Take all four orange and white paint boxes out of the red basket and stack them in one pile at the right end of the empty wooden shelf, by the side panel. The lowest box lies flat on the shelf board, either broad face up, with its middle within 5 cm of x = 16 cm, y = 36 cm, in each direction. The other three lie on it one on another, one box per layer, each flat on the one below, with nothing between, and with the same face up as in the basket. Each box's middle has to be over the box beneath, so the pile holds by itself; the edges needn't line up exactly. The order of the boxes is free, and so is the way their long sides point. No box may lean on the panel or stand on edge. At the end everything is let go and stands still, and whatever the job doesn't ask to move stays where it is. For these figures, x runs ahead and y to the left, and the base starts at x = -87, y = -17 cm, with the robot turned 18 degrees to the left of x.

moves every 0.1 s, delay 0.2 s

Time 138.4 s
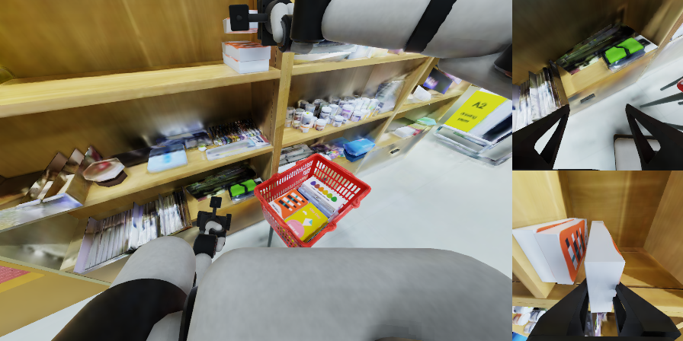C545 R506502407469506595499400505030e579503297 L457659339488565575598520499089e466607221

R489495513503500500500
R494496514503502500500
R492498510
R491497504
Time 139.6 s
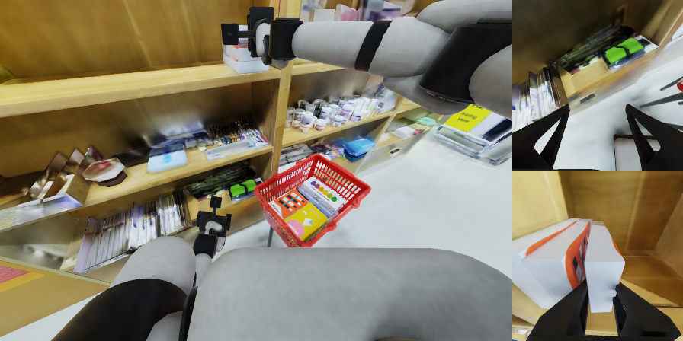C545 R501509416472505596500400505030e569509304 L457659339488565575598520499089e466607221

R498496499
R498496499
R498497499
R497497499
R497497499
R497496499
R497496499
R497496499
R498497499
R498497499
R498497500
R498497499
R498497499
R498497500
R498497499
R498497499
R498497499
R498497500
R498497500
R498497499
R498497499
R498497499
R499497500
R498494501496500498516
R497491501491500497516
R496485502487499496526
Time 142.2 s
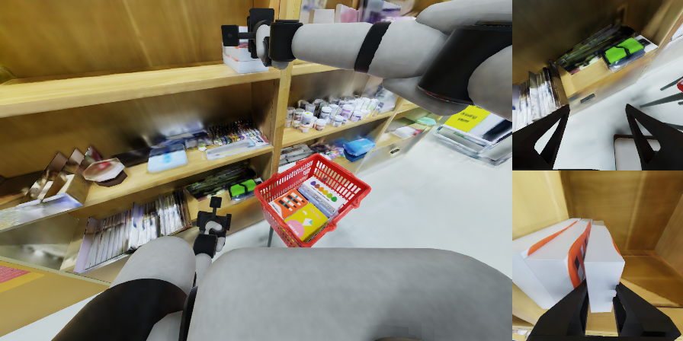C545 R501510416472506596499400506032e568508304 L457659339488565575598520499089e466607221

R496485503486499496516
R496487503485499495524
R496489503485499495516
R496491501485499495519
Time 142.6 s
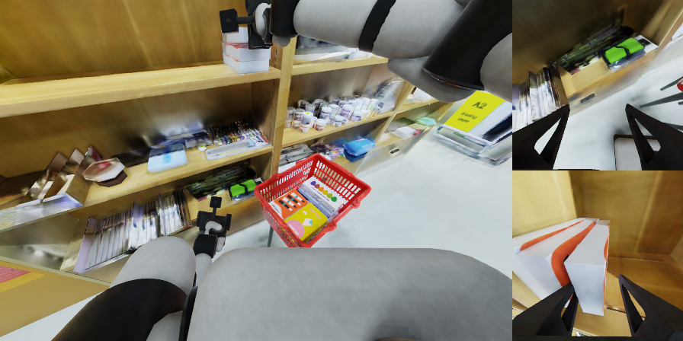C545 R501508417473525593493403524063e564504302 L457659339488565575598520499089e466607221

R496492499485500495511
R496495494487499495509
R496497491490499496500
R500497486495499498500
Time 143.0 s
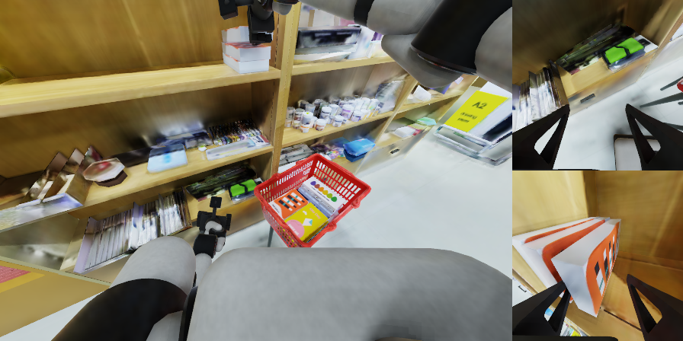C545 R501506418475545586489411544084e557500301 L457659339488565575598520499089e466607221

R504495483
R507493480
R509490482
R508490484
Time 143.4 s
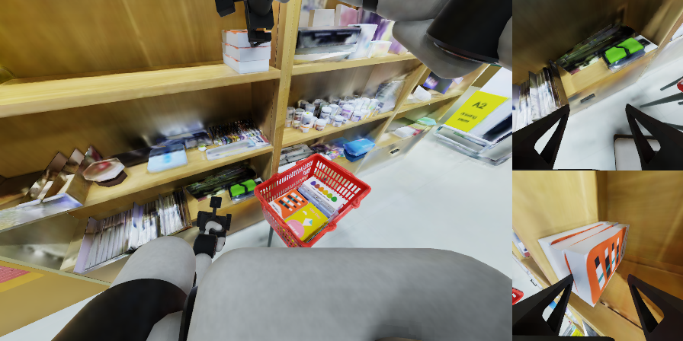C545 R500507412475554580485416551087e559497298 L457659339488565575598520499089e466607221

R505495490
R506493487
R507489481
R505488486
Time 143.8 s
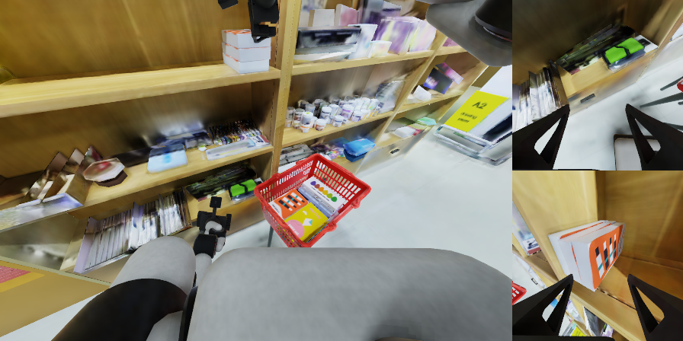C545 R502504407475553581485415550087e564494296 L457659339488565575598520499089e466607221

R503492495
hold
R499502499
R499502499
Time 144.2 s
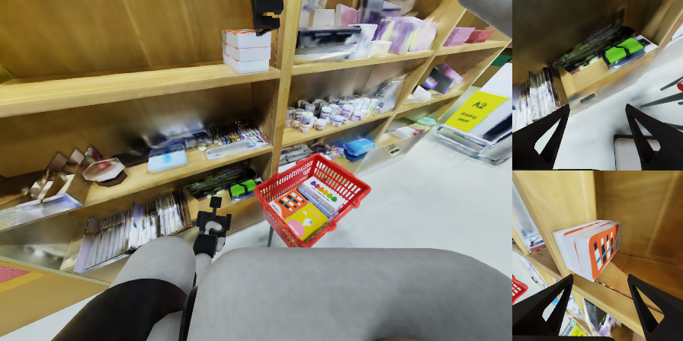C545 R504499402475552582485414550087e568491292 L457659339488565575598520499089e466607221

R499502499
hold
R499502499
R499502499
R499502499
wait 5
